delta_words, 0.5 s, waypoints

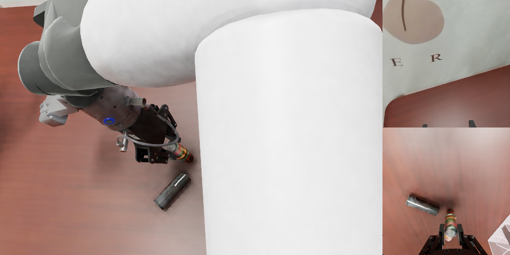R -173 631 211, 23 97 -6, 26 0 97, 21. L -499 542 367, 27 57 78, 94 4 -35, 70. Camera 707, -20 92 35, 98 22 0

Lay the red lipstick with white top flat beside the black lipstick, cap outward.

R left 19 down 17 away 5 tipaway 1 tipleft 3 close 4
